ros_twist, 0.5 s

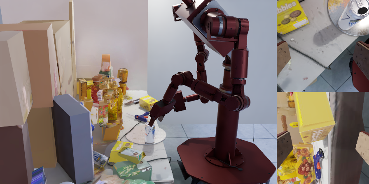R 119 -383 36, 95 -15 -28, -28 3 -96, 74. L 286 240 201, 30 -30 -90, -72 -70 -1, 74. Camera 537 1776 934, -10 -93 -34, -99 10 0

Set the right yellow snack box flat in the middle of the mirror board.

right_twist: {linear: {x: 0.046, y: -0.003, z: -0.005}, angular: {x: 0.02, y: -0.05, z: 0.00}}
right_gripper: {position: 0.074}
left_twist: {linear: {x: 0.000, y: 0.000, z: 0.000}, angular: {x: 0.00, y: 0.00, z: 0.00}}
left_gripper: {position: 0.073}
